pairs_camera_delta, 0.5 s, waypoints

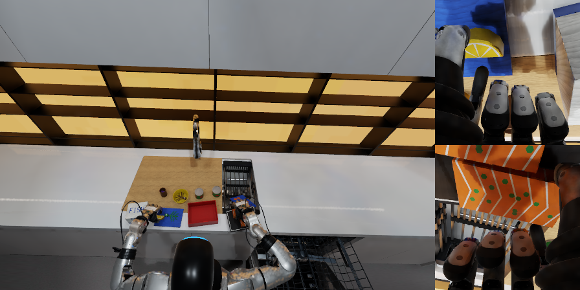R 100 356 904, -19 72 67, 16 70 -70, 50, tips -10 -64 143, -9 -129 145, 3 -82 91, 19 -84 92, 32 -91 85. L -313 384 917, 25 71 66, 2 -69 73, 36, tips -4 78 139, -3 128 141, 6 89 85, 19 95 84, 32 100 78. Camera 963, 3 -70 -71

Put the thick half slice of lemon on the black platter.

R: position x=+14 y=-54 z=+2 rotation rx=-0.1 ry=-0.2 rz=+0.1 grip=+4 thumb thumb_x=+0 thumb_y=+0 thumb_z=+0 index index_x=+0 index_y=+0 index_z=+0 | L: position x=-5 y=-3 z=+0 rotation rx=+1.2 ry=-0.5 rz=+0.2 grip=+4 thumb thumb_x=+0 thumb_y=+0 thumb_z=+0 index index_x=+0 index_y=+0 index_z=+0 ring ring_x=+0 ring_y=+0 ring_z=+0
